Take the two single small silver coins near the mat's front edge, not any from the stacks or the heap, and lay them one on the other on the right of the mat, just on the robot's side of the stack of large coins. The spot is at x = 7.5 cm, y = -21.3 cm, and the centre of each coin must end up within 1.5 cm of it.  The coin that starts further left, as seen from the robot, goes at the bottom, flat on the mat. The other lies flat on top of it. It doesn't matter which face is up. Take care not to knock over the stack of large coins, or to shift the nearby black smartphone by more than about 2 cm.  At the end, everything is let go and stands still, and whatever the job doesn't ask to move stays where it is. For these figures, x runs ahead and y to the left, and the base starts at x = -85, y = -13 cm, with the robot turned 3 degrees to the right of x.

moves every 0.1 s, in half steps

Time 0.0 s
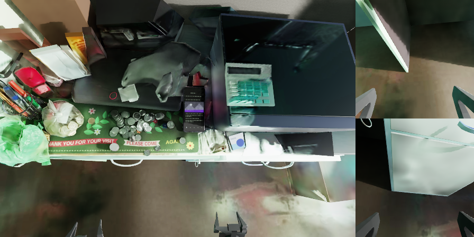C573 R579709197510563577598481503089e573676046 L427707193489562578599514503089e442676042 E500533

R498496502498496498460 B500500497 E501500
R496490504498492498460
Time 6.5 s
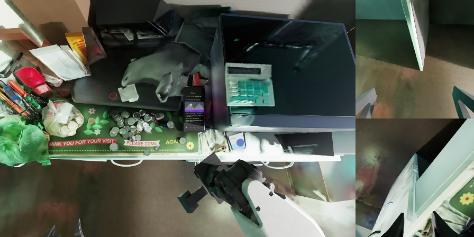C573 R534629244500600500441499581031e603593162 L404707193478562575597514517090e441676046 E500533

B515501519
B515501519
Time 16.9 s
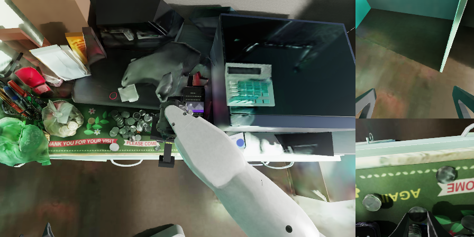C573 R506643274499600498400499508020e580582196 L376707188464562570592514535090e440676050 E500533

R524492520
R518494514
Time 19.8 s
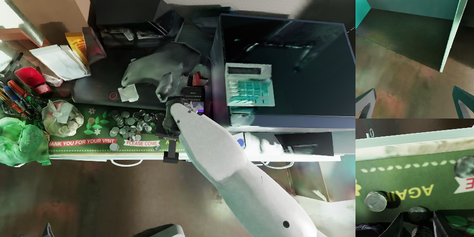C573 R510646277499600499400499509035e581584195 L376707188464562570592514535090e440676050 E500533

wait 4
R500492500
R500488500
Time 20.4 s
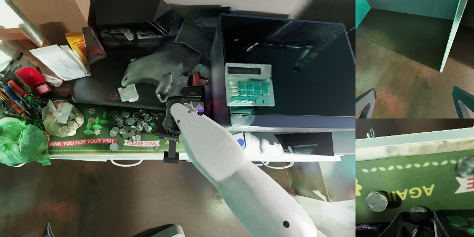C573 R510646277500600499400500509035e581584195 L376707188464562570592514535090e440676050 E500533

R497480497
R492472493
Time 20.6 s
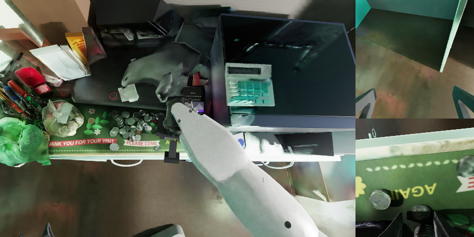C573 R510645277500600499400500509035e581583195 L376707188464562570592514535090e440676050 E500533

R479470481
R472472472
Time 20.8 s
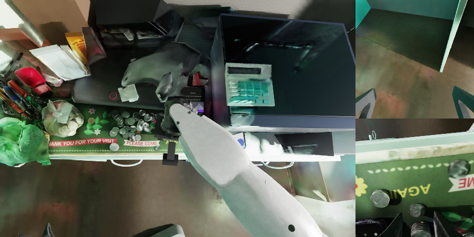C573 R508643275500600499400500509035e582582195 L376707188464562570592514535090e440676050 E500533

R463482462
R464492460
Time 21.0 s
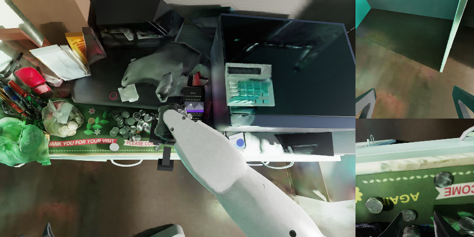C573 R506641272500600499400500509035e582582195 L376707188464562570592514535090e440676050 E500533

R470496467
R478500474
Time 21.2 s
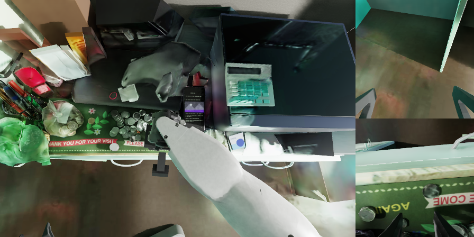C573 R502641269500600500400500508035e582582195 L376707188464562570592514535090e440676050 E500533

R485502479
R486502482
